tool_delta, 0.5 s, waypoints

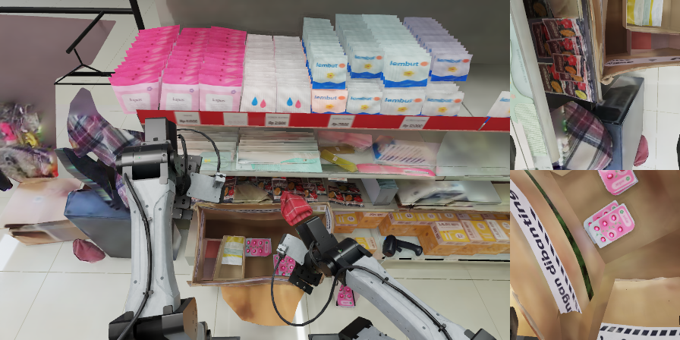R 153 752 266, -16 95 28, 48 -18 86, 98. L -149 533 367, 8 91 41, -11 42 -90, 98. Camera 1268, 2 77 63, 100 -2 0

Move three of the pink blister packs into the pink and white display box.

R629497582491513472501 L500500500500500500501
